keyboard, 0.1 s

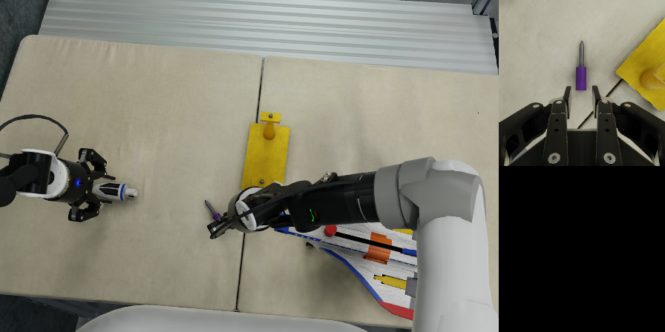R -39 892 270, -31 93 17, 82 17 55, 28. L -291 902 335, 28 93 23, -12 27 -95, 46. Camera 962, 0 92 40, 100 0 0

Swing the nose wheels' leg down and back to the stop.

R> a2 f2 w1 x1 L> f1
